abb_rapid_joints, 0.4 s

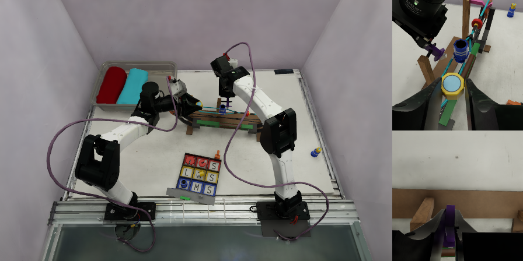R joints 28 126 122 -55 24 26, 480 -108 154, 60 -15 -79, -11 -99 10, 10. L joints -20 92 58 29 56 5, 363 28 239, 25 -97 -5, -97 -25 -1, 25. Camera -172 23 944, 51 2 -86, 0 -100 -2
T_ROB_R: MoveAbsJ [28.4,125.7,121.6,-55.3,23.9,26.3], vmax, fine, tool0;
T_ROB_R: g_MoveTo 9.9;
T_ROB_L: MoveAbsJ [-19.9,92.4,58.1,28.9,56.1,4.9], vmax, fine, tool0;
T_ROB_L: g_MoveTo 25.5;

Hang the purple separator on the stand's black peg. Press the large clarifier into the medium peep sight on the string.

T_ROB_R: MoveAbsJ [28.8,125.9,122.0,-55.4,24.3,26.8], vmax, fine, tool0;
T_ROB_R: g_MoveTo 0.0;
T_ROB_L: g_MoveTo 0.0;
